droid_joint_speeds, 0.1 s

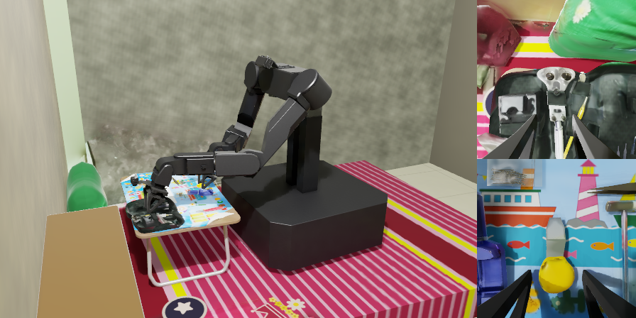R joints -6 25 50 -109 -16 -57 69, 435 -152 15, 44 -3 -90, -7 -100 -1, 56. L joints 44 5 -24 48 13 21 -64, 736 75 62, 43 0 -90, -1 -100 0, 38. Torso joints 300. Base. Camera 1062 1552 796, -40 -85 -34, -90 43 0

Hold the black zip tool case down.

[-0.11, 0.04, 0.11, -0.29, 0.35, -0.16, 0.60, 0.44, 0.00, 0.00, 0.00, 0.00, -0.03, 0.13, 0.00, 0.61, 0.000, 0.000, 0.000, 0.00]
